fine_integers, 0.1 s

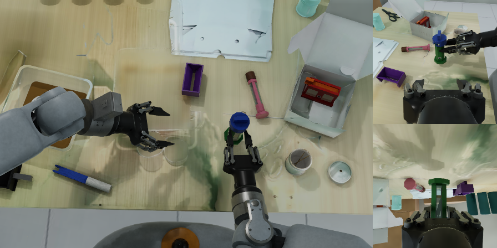R 468 -135 95, 95 8 -31, -7 100 7, 34. L 450 32 146, 13 -70 -70, -98 -18 0, 72. Camera 91 -19 1251, 32 1 -95, 3 -100 0
46798,-13527,9459,-157,18828,1094,3394,44990,3197,14638,19366,-16100,8127,7184

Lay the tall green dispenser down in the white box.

47832,-14873,12045,1600,19347,1373,0,45005,3195,14634,19356,-16099,8128,7195
